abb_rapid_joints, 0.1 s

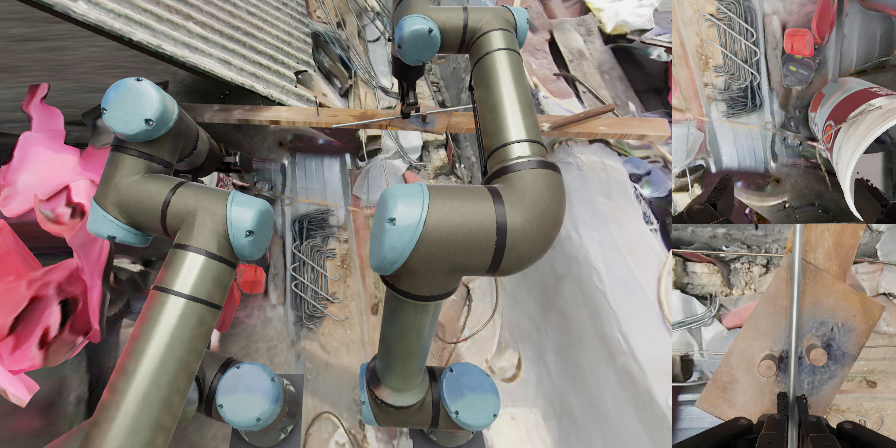R joints 87 -72 64 -84 -96 -97, 632 -134 461, 2 -11 -99, -100 -8 -2, 7. L joints 73 -126 112 -104 -81 -14, 379 279 515, 49 2 -87, -1 100 2, 88. Camera -119 36 1050, 57 1 -82, 0 -100 -1
T_ROB_R: MoveAbsJ [87.1,-72.2,64.0,-84.2,-95.9,-97.0], vmax, fine, tool0;
T_ROB_R: g_MoveTo 7.5;
T_ROB_L: MoveAbsJ [73.5,-126.1,112.0,-104.3,-81.3,-13.8], vmax, fine, tool0;
T_ROB_L: g_MoveTo 87.6;

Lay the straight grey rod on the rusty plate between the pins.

T_ROB_R: MoveAbsJ [87.1,-72.2,64.1,-84.3,-95.9,-96.6], vmax, fine, tool0;
T_ROB_R: g_MoveTo 0.0;
